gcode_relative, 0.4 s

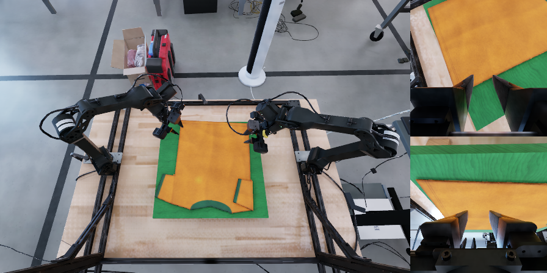R 107 -165 133, 1 58 -81, -100 1 0, 36. L 151 134 133, -20 -49 -85, -88 47 -7, 35. Camera -259 9 931, 42 1 -91, 0 -100 -1

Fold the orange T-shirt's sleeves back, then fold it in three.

T1 G91 G1 X-18.7 Y2.7 Z0.5 A-0.6 B0.0 C0.6 S36.4
T2 G91 G1 X-12.3 Y4.1 Z1.0 A1.2 B-1.6 C-5.0 S36.3
